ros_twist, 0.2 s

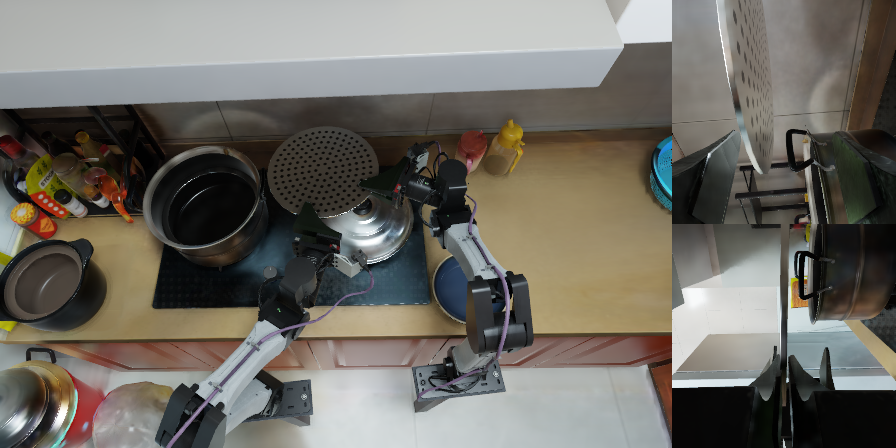R 395 -57 314, 51 86 -1, -2 0 -100, 4. L 339 74 290, 93 -35 -8, -6 5 -100, 75. Camera -127 23 1152, 46 0 -89, -11 -99 -5

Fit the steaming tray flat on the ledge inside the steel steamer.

right_twist: {linear: {x: 0.000, y: 0.000, z: 0.000}, angular: {x: 0.00, y: 0.00, z: 0.00}}
right_gripper: {position: 0.000}
left_twist: {linear: {x: 0.010, y: -0.004, z: -0.002}, angular: {x: 0.00, y: 0.01, z: 0.01}}
left_gripper: {position: 0.076}
